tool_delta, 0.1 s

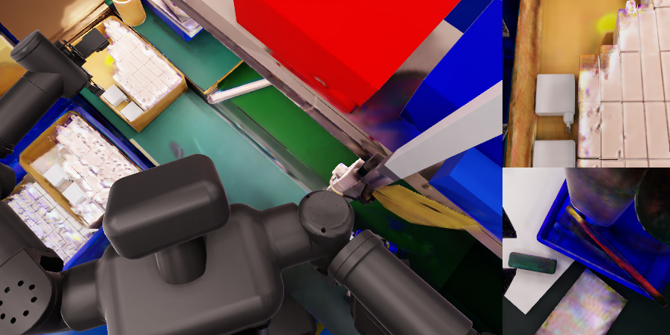R 289 993 -64, 10 99 0, 1 0 -100, 26. L -499 861 499, -15 94 30, 69 32 -65, 72. Camera 1056, 0 97 25, 100 0 0

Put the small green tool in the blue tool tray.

R501500509501503492501 L500500500500500500501
